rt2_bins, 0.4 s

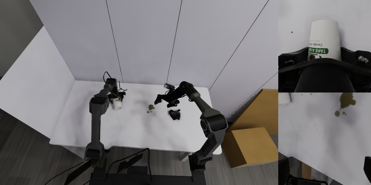R 317 -92 212, -3 53 -85, 9 -85 -53, 100. L 441 254 33, -14 -4 -99, -27 96 0, 73. Camera -190 27 1077, 57 4 -82, 4 -100 -2

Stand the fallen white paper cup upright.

0 128 128 128 128 128 128 0 129 128 129 128 127 128 82
